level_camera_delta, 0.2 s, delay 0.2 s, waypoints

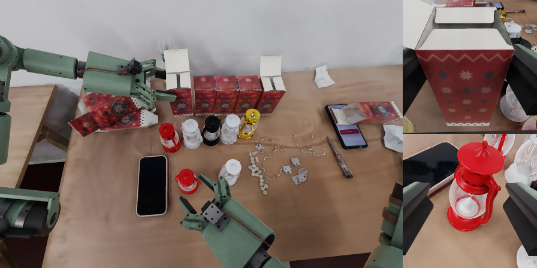R -17 460 72, -55 54 64, 68 -15 72, 58. L -76 388 325, 92 38 10, 10 0 -99, 57. Camera 551, 0 90 43, 100 0 0

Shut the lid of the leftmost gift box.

R500470500499481499504 L500500501500500500487
